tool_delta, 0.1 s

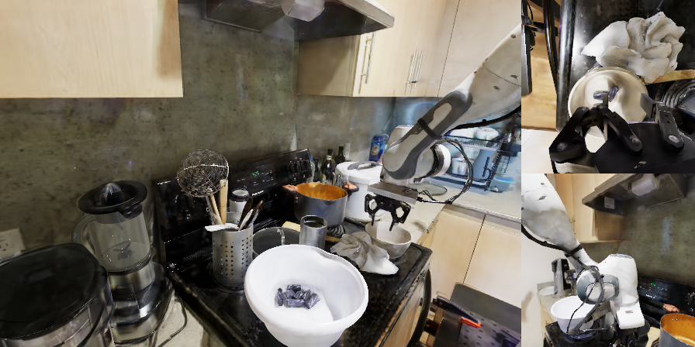R 430 437 808, -1 100 4, -84 -3 53, 51. Camera 548, 1 31 95, 100 -3 0

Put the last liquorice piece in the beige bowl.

R557498469498502504499
